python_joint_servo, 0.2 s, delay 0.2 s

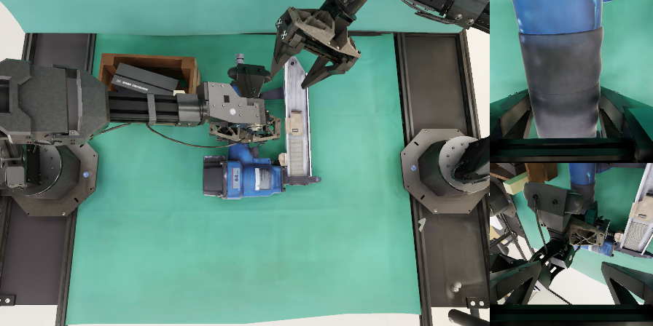R joints -37 1 9 42 72 37, 138 -69 242, -39 52 -76, -5 -83 -55, 68. L joints 9 30 -3 9 69 -83, 90 27 42, 13 11 -99, -4 -99 -12, 49. Camera -132 21 781, 20 -1 -98, -1 -100 1
right.servo_j([-0.652, 0.024, 0.158, 0.727, 1.257, 0.653])
right.gripper.move(0.068)
left.servo_j([0.149, 0.529, -0.052, 0.160, 1.198, -1.449])
left.gripper.move(0.049)

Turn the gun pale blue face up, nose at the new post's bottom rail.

right.servo_j([-0.619, -0.026, 0.091, 0.842, 1.366, 0.690])
right.gripper.move(0.069)
left.servo_j([0.067, 0.497, -0.062, 0.251, 1.221, -1.461])
left.gripper.move(0.007)
